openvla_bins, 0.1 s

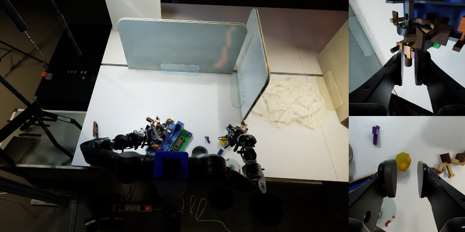R 314 111 1208, -23 -9 97, 78 -61 12, 27. L -108 87 1158, 34 -9 94, -43 87 24, 15. Camera 1278, 1 -48 -88

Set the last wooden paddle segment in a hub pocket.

133 129 136 126 135 107 81 128 128 128 128 128 128 42
